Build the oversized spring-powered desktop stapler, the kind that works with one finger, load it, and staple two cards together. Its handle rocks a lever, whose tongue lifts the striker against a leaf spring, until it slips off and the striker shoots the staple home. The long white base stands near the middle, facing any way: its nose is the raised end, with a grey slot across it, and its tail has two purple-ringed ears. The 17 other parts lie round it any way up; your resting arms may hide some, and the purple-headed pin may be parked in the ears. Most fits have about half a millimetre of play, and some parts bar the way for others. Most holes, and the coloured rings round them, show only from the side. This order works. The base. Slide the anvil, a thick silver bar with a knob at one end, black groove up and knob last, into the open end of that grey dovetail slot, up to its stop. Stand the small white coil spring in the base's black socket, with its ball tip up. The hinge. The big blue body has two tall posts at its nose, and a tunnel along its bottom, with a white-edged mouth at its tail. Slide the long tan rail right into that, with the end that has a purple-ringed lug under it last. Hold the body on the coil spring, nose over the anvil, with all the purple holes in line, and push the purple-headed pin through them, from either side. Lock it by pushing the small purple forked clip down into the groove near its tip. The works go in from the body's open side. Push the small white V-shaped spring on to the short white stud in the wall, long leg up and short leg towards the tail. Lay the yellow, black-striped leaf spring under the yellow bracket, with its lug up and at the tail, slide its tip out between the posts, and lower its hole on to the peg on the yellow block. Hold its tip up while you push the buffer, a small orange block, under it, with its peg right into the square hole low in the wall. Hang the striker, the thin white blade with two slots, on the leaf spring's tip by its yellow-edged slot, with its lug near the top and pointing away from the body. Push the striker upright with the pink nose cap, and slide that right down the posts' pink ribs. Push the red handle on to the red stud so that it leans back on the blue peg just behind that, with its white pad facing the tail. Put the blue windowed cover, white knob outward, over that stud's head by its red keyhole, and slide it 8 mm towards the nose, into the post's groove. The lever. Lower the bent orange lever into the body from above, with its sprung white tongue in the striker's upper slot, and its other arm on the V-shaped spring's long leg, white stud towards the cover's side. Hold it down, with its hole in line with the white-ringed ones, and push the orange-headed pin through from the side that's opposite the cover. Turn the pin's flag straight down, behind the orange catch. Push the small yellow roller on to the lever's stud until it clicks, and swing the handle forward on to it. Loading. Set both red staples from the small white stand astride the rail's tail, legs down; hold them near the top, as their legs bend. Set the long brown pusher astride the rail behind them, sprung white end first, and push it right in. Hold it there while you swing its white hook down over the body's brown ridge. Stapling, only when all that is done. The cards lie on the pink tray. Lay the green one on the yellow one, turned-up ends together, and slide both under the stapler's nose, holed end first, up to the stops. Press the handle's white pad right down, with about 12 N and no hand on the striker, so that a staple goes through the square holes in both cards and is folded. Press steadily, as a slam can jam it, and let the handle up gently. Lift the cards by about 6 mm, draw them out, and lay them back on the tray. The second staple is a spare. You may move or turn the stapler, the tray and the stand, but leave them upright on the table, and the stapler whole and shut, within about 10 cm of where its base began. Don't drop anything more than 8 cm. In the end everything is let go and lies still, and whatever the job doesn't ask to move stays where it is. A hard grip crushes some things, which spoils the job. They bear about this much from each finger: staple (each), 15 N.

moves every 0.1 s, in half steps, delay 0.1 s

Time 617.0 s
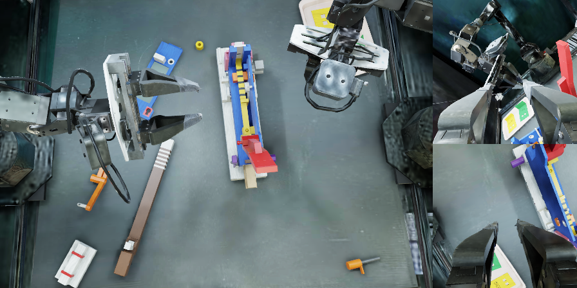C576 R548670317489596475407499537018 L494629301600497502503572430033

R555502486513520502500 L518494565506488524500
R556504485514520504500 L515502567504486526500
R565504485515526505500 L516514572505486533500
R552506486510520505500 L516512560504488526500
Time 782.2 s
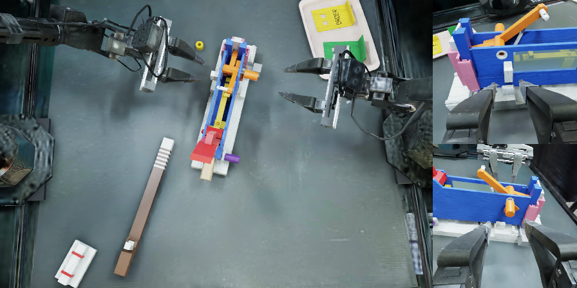C576 R528687326408530525522485596036 L493693341594527480478506403023

R483516517493506501500
R484512515
R482510510
R481512512
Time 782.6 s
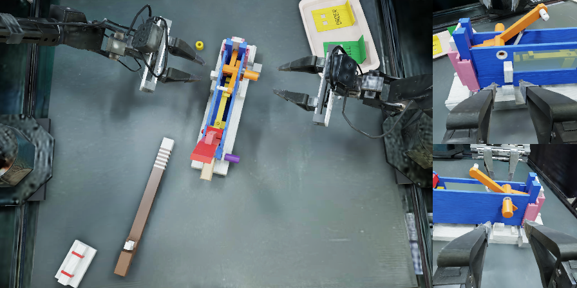C576 R526688328408530526524488596036 L493693341594527480478506403023

R481512512
R481512512
R482512510
R488510511
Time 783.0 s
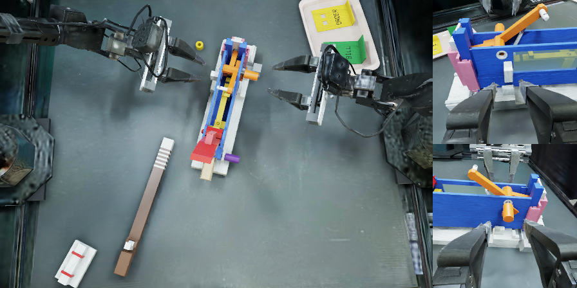C576 R523689328408530526524488596036 L493693341594527480478506403023

R494508508
R497506508
R498508507
R497508508
R497506508
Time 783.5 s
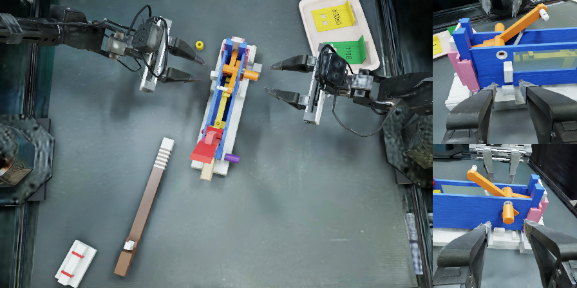C576 R522690329408530526524488596036 L493693341594527480478506403023

R498504504
R498502504
hold
hold
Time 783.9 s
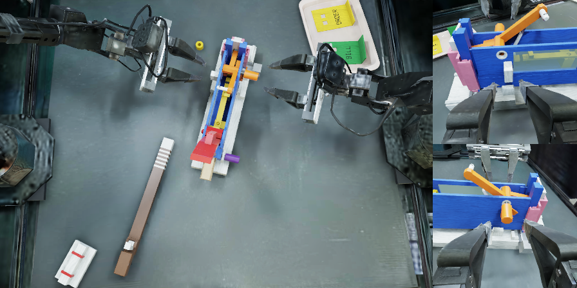C576 R522690330408530527525488596036 L493693341594527480478506403023

hold
hold
R491508505493502504500 L517502495500502503500
R488516511488502508500 L530506492
R488512511490500506500 L530506492500502506500
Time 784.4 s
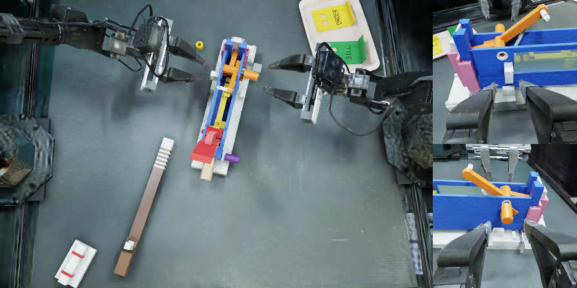C576 R521692330408529527526493596036 L495693340594528479477506403023

R484508509 L526508493
R481508506 L523506496
R479508503 L520506498
R481506503499500501500 L517506501
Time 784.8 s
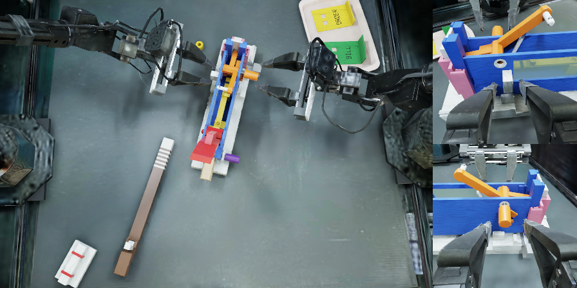C576 R518693332408529526526495597036 L499694339593530479476506403023

R490502501 L511504501
R490502501 L507502502
R489502499 L503500503
R484502501
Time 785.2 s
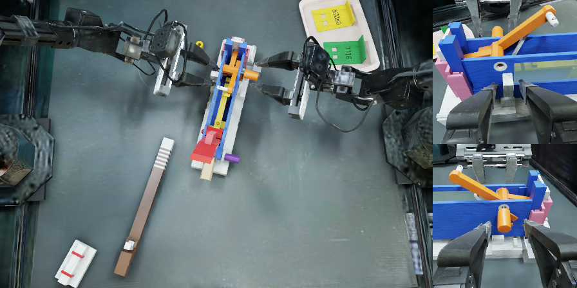C576 R516694333408528526526496596036 L500695339593530479476506403023

R487502501
R493500498
R497498497 L504498502
R500498494
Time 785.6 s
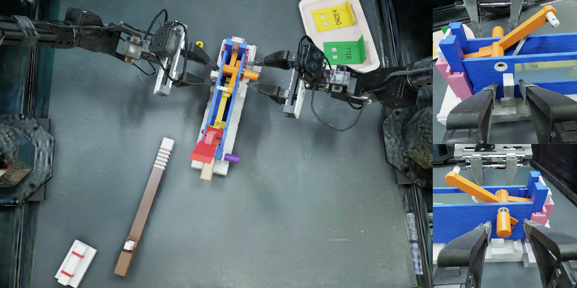C576 R514694333408528527527496596036 L500695339593530479476506403023

R499498496
R499498496
R500498494
R499500496
hold
R499500496
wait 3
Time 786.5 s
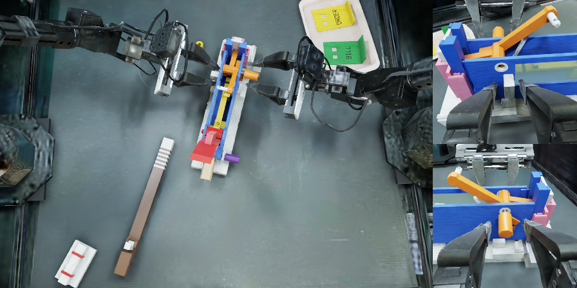C576 R514694333408528526526496596036 L501695339593530479476506403023

hold
R503500500500500500464 L500500500500500500477
R500500500500500500464 L500500500501500499477
R500500500500500500478 L500498500501500499489
R503500503500500500485 L500498500501500499489
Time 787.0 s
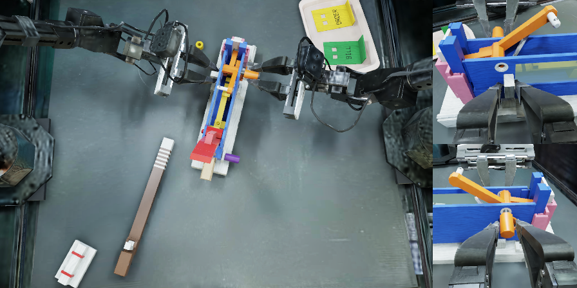C576 R514694332408528526526496597015 L501695339593530479476506403011

R501500501500500500486 L500500500500500500489
R501500501500500500486
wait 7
L501498504
L501498507
L501498510
L501498510
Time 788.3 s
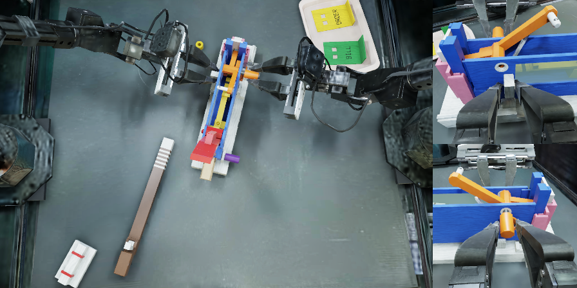C576 R514694332408528526526496597015 L501695339593530479476506403011

L502498511
L502498511
L502498511
L502496511
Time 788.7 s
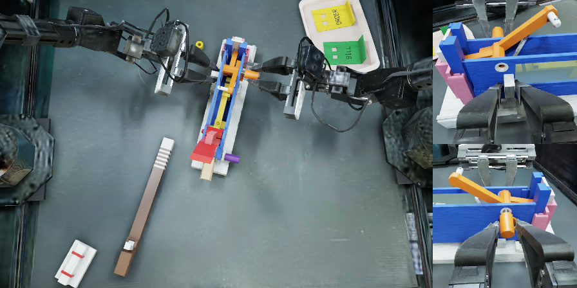C576 R514694332408528526526496597015 L501695339593530478475505403011

L501498510
L501498510
L501498507
L500498506
